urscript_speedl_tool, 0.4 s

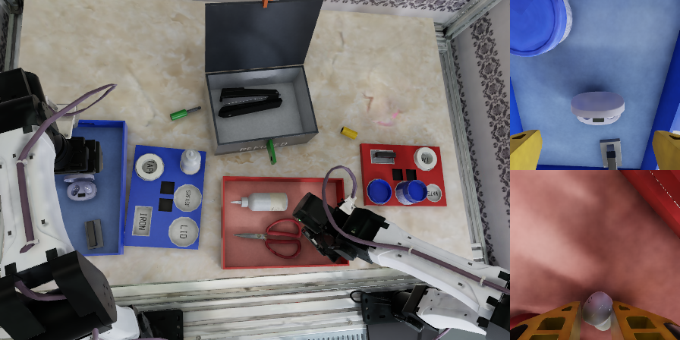R 303 838 38, 5 100 4, 69 0 -72, 18. L -223 749 164, -1 100 0, 100 1 9, 72. Camera 860, 18 96 22, 98 -19 0

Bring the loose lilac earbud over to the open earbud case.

speedl(in_tool([-0.001, 0.000, -0.001, 0.02, 0.00, -0.01]), a=5) # right
rq_move(161) # right
speedl(in_tool([0.000, 0.000, 0.000, 0.00, 0.00, 0.00]), a=5) # left
rq_move(58) # left
